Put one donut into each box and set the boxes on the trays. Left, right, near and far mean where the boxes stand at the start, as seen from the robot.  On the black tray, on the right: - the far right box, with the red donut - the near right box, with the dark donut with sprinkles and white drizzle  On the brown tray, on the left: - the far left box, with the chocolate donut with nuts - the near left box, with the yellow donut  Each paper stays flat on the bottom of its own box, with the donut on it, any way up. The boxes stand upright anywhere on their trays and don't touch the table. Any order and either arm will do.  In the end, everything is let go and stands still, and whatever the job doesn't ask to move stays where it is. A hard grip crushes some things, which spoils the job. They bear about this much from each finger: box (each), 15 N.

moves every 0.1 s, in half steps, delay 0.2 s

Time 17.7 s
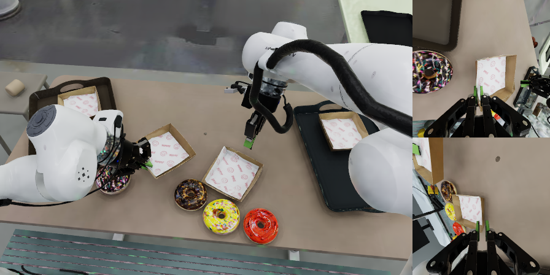C553 R534687384474586456545551573019e577583305 L461683364539588526573453549007e383571263

hold
hold
hold
hold
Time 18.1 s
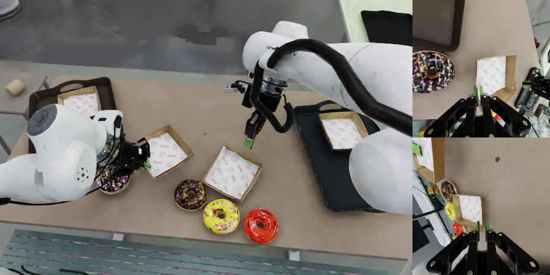C553 R534686384473586457545551573019e577583305 L461684364539588526573453549007e383571263

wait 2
R493518493498498500500 L484500506
R487536485496496502500 L469500511500502500500
R482550482 L430500521500506500500
R482550482 L404500527500510500500
R486534483 L385500533500512500500
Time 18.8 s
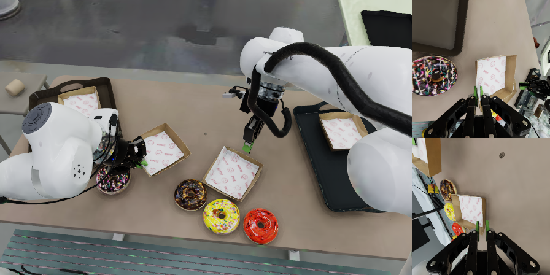C553 R532691381474585454544553573019e576584306 L456684366539588526574453549007e382571262

R489524487 L385500535498516502500
R493512495500500502488 L383498535498518502500
R496510496500500502487 L381496538498516500500
R496506498500500500490 L383498537500516500500
